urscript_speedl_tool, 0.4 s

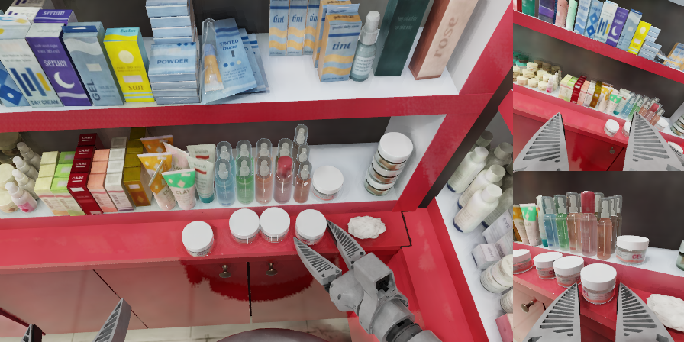R 115 738 349, -46 30 83, 87 -1 49, 67. L -223 512 126, -3 34 94, 94 -32 15, 119. Camera 709, 0 82 57, 100 0 0

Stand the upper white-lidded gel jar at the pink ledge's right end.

speedl(in_tool([0.011, -0.002, -0.067, 0.00, 0.00, 0.00]), a=5) # right
rq_move(107) # right
speedl(in_tool([0.000, 0.000, 0.000, 0.00, 0.00, 0.00]), a=5) # left
rq_move(3) # left
